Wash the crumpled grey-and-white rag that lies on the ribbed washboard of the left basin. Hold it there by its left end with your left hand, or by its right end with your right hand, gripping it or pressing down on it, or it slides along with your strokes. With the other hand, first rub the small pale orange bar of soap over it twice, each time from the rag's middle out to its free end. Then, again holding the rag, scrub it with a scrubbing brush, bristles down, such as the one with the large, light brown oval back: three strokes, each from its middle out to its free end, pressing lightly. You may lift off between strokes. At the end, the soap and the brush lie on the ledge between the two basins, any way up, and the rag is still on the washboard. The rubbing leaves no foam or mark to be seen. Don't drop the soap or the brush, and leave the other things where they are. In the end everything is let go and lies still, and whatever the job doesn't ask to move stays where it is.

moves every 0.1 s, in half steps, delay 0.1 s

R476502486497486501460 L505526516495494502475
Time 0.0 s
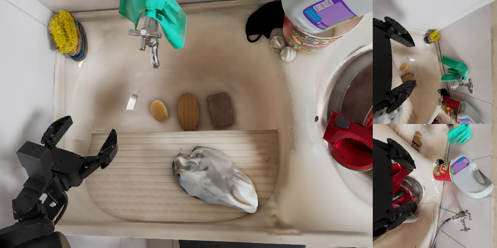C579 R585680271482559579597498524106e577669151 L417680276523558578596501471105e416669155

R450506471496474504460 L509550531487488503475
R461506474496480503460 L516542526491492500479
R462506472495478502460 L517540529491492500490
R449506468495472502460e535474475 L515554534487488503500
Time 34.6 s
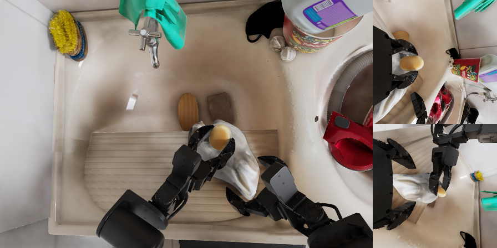C579 R498715243440571538571524566105e570670150 L488712268548560564583492445054e417670157

R497506510 L496512494
R497504510502500501500e512502512 L496512494
R497504510e514500512 L496512494
R503506513 L496512494
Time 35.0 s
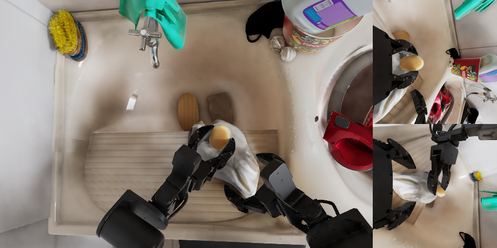C579 R497716245440570538571525566105e571671151 L488712268548560564583492445054e417670157

R501506512 L496512494
R500508509503500499500 L496512494
R499508506 L496512494
R498510499 L496512494
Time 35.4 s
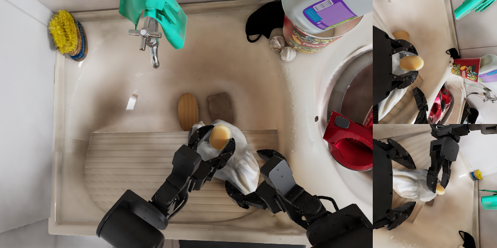C579 R497718247440570539571523567105e571671153 L488712268548560564583492445054e417670157

R499510497 L496512494
R500512496e515496501 L496512494
R499514493e518496500 L496512494
R500512496 L496512494
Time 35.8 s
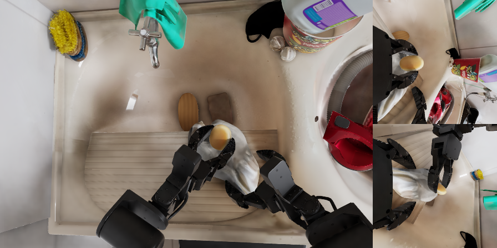C579 R497720247440570539571523567105e573671153 L488712268548560564583492445054e417670157

R498510495 L496512494
R498510495 L496512494
R499512493 L496512494
R499510493 L496512494
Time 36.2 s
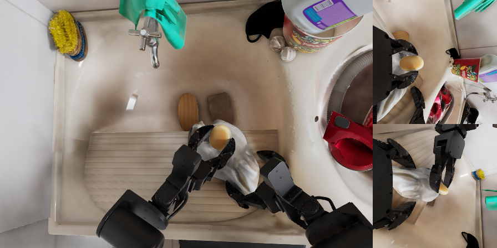C579 R497722247441570539571522567105e574670152 L488712268548560564583492445054e417670157

R499510493 L496512494
R498512495 L496512494
R499514493e513496502 L496512494
R501510494e513496502 L496512494
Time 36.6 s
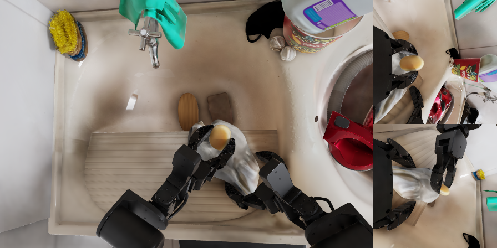C579 R496724246440570540571523567105e574670152 L488712268548560564583492445054e417670157

R500500500 L496512494
R500500500 L496512494
L496512494
L496512494
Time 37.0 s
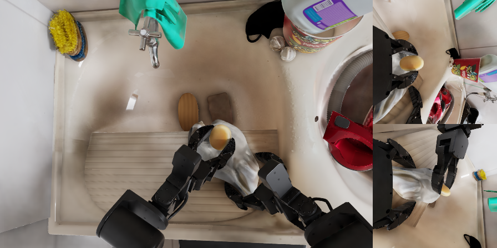C579 R496724246440570539571523567105e576670152 L488712268548560564583492445054e417670157

L496512494
R505490498502500501460 L496512494
R512480495502500501460 L496512494
R510480494500500500460 L496512494
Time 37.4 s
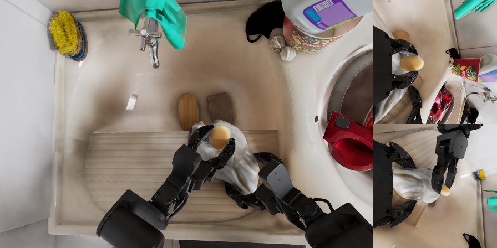C579 R497723245440570539571523567093e576669152 L488712268548560564583492445054e417670157

R508486497500500500460 L496512494
R507496499500500500460 L499512493
R504498500500500500461 L497512492
R504500500500500500462 L496512494
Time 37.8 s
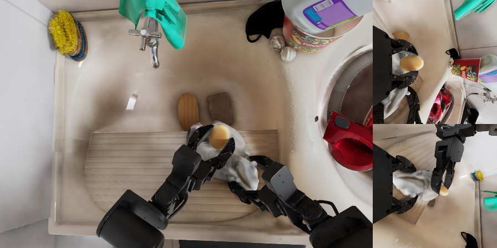C579 R498720245440569539570523567072e577669151 L488712268548560564583492445054e417670157

R504500500500500500462 L496512494
L496512494
L496512494
L496512494
L496512494
L496512494
L496512494
L496512494
L496512494
L496482494
L496452494
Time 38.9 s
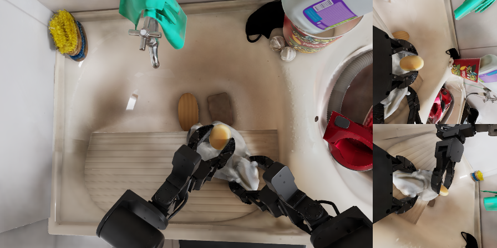C579 R498720245440569539570523567071e578669151 L488712268548561564583492445054e417670156

R497498496501488503490 L495450487
R493496488501476507490 L495456482
R490496484501472512465 L494468471503500499490
R490496484501472512471 L494470468
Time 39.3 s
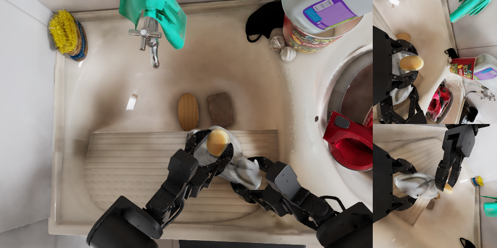C579 R498720244435568534564524573062e581668154 L487705264547562563583492445054e417670156

R491494487502470510487 L494478463505496498490
R489494486502470510495 L494482463508492497490
R489494486499470511500 L496492458505492498490
R490496484499470511500 L500494460506494496490
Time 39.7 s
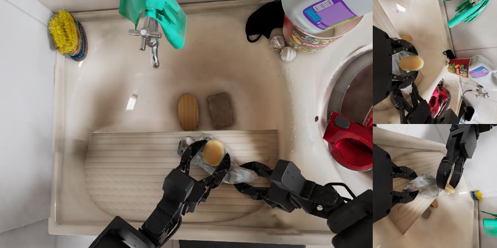C579 R497719240423562518543528586034e591665161 L485700257545559567585494448054e414664145

R495498493500484504500 L503496477504496497490
R493498492500486504500 L500500478503496499490
R489494486498480508500 L498494481505494498490e484474474
R492496489499480506500 L501500476504496497490
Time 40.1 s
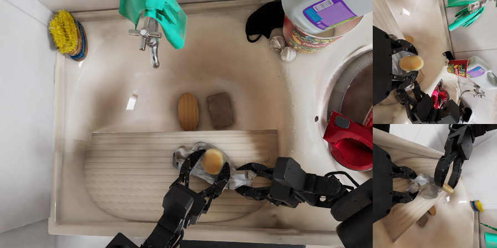C579 R496718238419558507529530591034e594664166 L484700252543555571587495452054e412658137

R494498495500490504500 L502500487
R494498495500492504500 L501502489503498499490
R494496490498488504500 L500496491
R493496492498488504500 L501500485503496499490
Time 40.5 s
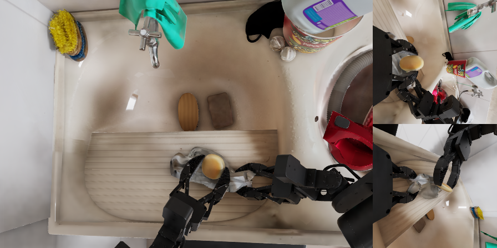C579 R496718237417556500520531593034e596664170 L484700249542553573588495453054e410654134

R493496492500488504500 L501498489
R494496490500488504500 L503500486501498498490
R493496492498490504500 L500498491
R493496496 L500500496
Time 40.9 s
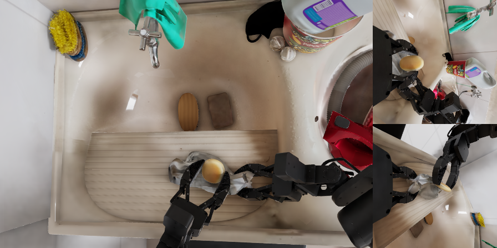C579 R495718236416554493513532594034e596664173 L484700247540552575589496455054e410652131

R495498497
R494498495
R494498495
R494496495
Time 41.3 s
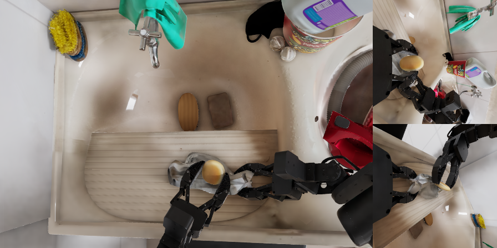C579 R495718236416554492512532594034e596664174 L484700246540552575589496455054e410651131

R495496497
R496498498
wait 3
R500498500502500501494
R500498500502500501494
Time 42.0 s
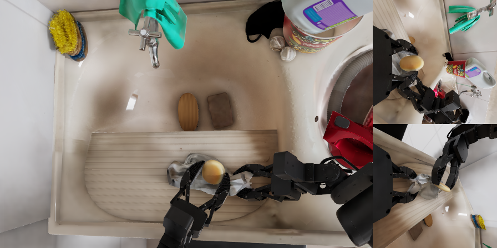C579 R495718235416554491511532594033e596664174 L484700246540552575589496455054e410651131

R502500501500500500488
R502500501500500500488
R502500501500500500488
R500500500500500500488
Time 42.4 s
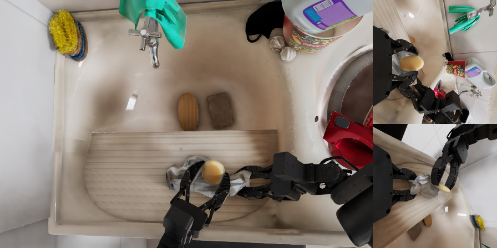C579 R494717235416553491510532594025e596664174 L484700246540552575589496455054e410651131

R500500500500500500490
R500500500500500500492
R500500500500500500494
R500500500500500500494
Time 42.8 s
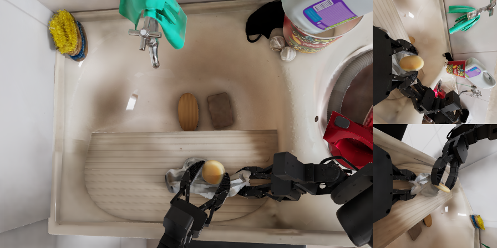C579 R494717235416553491510532594022e596664174 L484700246540552575589496455054e410651131

R500500500500500500504
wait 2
L498502504501496498490
L499506506500494496490
L498510508500494496490
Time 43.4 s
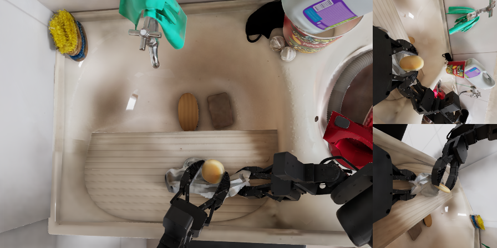C579 R494717235416553491510532594022e596664174 L484700247540551576590495456054e410651131

L497508505
L496508507499496497490
L496508509500494496490
L495508511500494496490
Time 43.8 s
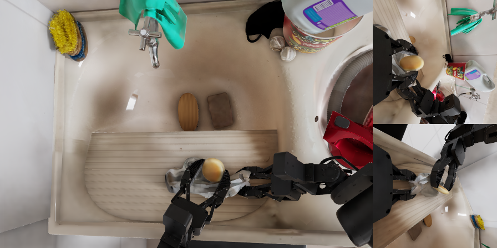C579 R495717235416553491510532594022e596664174 L484701248539550577591493459054e412652130

L495508506
L500500500
L500500500
hold
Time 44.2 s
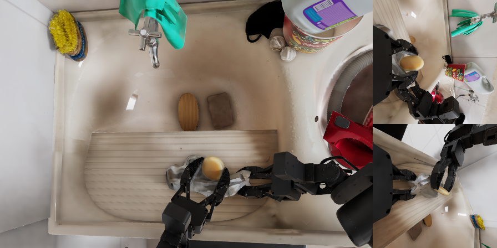C579 R495717235416553491510532594022e596664174 L483702249539550578591491460054e413652130

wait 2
L496502500
L493504501
L481506502
L472508502
L463512502
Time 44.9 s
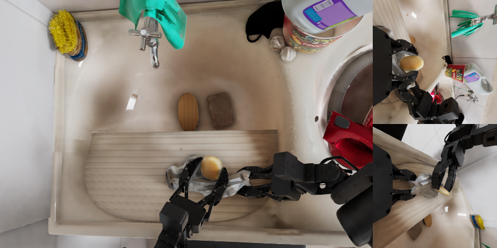C579 R495717235416553491510532594022e596664174 L482702249539549578591490461054e412652129

L462514501500498504490
L457514501
L458518499
L458522499498498504490
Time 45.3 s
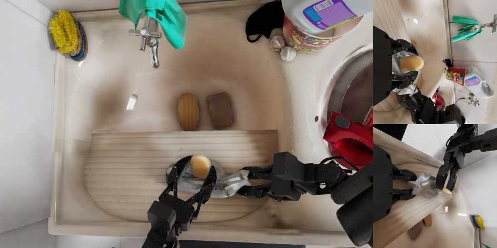C579 R495717235416553491510532594021e596664174 L475703250537549579592492462054e410649128

R500500500500500500505 L458524499
L462518499
L462518499500498504490
L476514499
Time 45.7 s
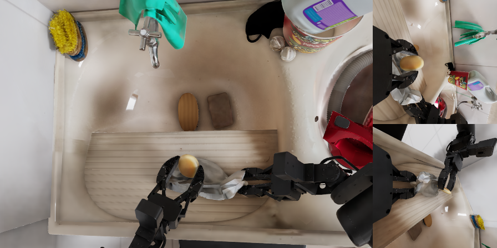C579 R495717235416553491510532594015e596664174 L467707250535550579593493463054e408647128

L480514499
L478514500
L479514498
L482512496
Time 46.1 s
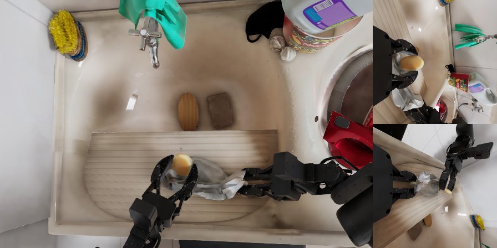C579 R495717235416553491510532594015e596664174 L463708251535550579593494463054e407646127

L485512495
L484512497
L484512497
L482512496496498503490
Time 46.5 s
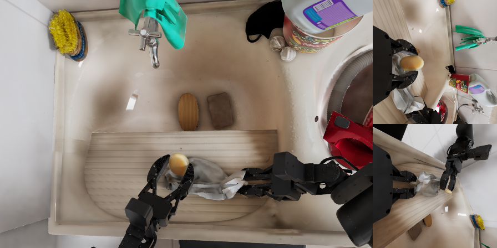C579 R495717235416553491510532594015e596664174 L461709251535550580593494463054e406645127

L489510495
L496508496
L497506496
L497506496
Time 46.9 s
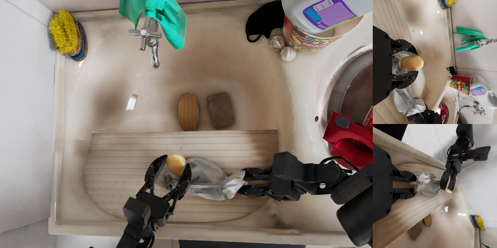C579 R495717235416553491510532594015e596664174 L459709251534551579593494464054e406645127

L500500500
hold
hold
hold
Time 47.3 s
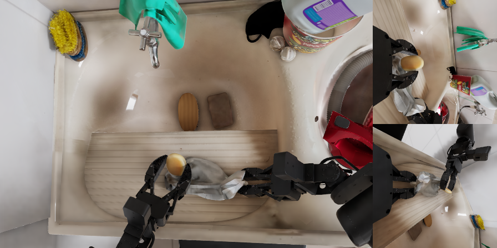C579 R495717235416553491510532594015e596664174 L459710251533551579593494464054e406645127

hold
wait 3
R500500500500500500490
hold
R500500500500500500490
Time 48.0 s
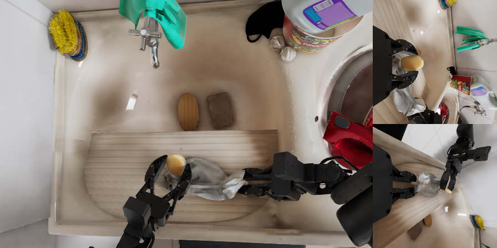C579 R495717235416553491510532594014e596664174 L459710251533551579593494464054e406645127

R500500500500500500494
R500500500500500500494
R500500500500500500494
hold
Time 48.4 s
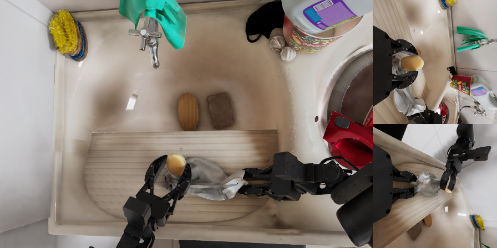C579 R495717235416553491510532594014e596664174 L459710251533552579593494464054e406645127

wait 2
L521468502
L544438502
L568436498
L570456494505502498490
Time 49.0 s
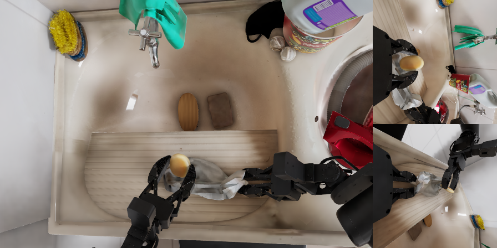C579 R495717235416553491510532594014e596664174 L464704250532553578593495465054e407645127

L563472491
L540482495
L534490499
L533496501
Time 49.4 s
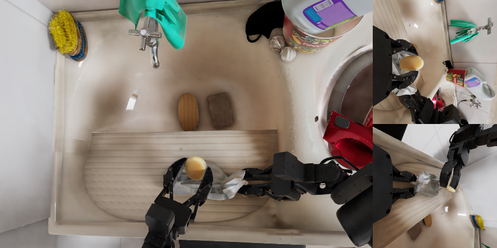C579 R495717235416553491510532594014e596664174 L473699249533552579593495463054e409648128

L534498499
L528500498
L523498498
L520498501
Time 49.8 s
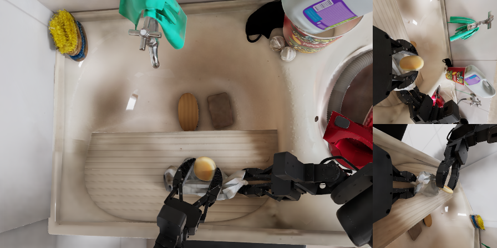C579 R495717235416553491510532594014e596664174 L479700248533551579593496464054e411651129

L517498502
L515498501
L516498499
L516498499
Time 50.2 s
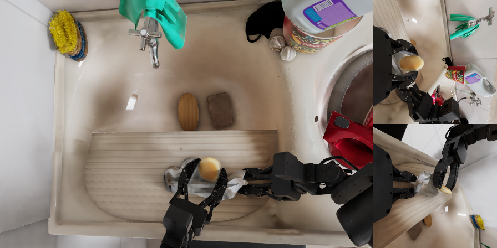C579 R495717235416553491510532594014e596664174 L482700248533551579593496463054e413652130

L511498501
L505496503
L502496501
L502496501
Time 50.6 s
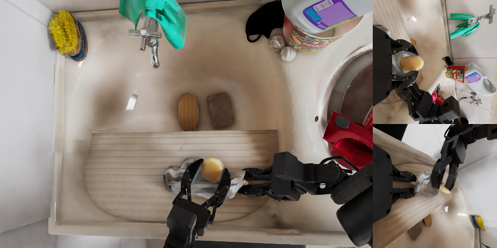C579 R495717235416553491510532594014e596664174 L483700248534551579593495463054e413653130

L502496501
L502496501
L502496501
hold
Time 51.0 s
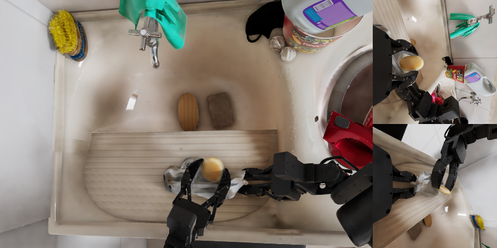C579 R495717235416553491510532594014e596664174 L483700248534551579593495463054e413653130

hold
hold
L500504500
L500508500
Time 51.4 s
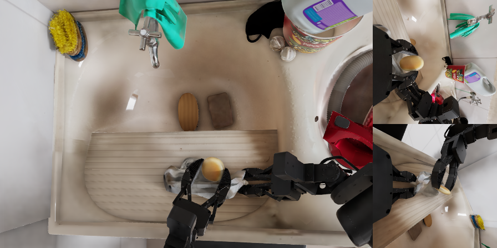C579 R495717235416553491510532594014e596664174 L483700248534551579593495464054e413653130

L500512500
L500510500
L500510500
L502510501
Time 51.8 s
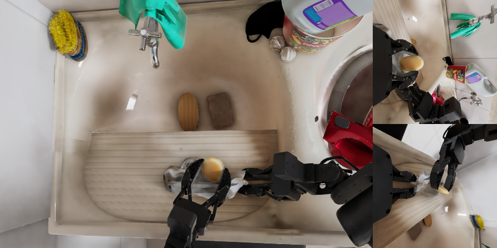C579 R495717235416553491510532594014e596664174 L483701248533551579593495464054e414653130

L500512500
L501512498
L501512498
L501512498
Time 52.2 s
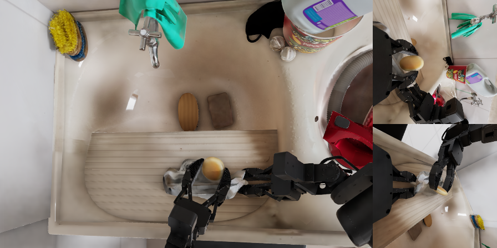C579 R495717235416553491510532594014e596664174 L483703248533551580593495464054e414653130

L501512498
L501514498
L500500500
L500500500500500500490
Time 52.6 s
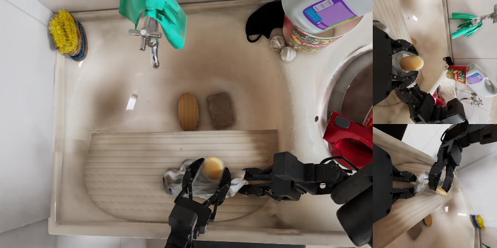C579 R495717235416553491510532594014e596664174 L483704249533550580593495464054e414653130

hold
hold
hold
hold
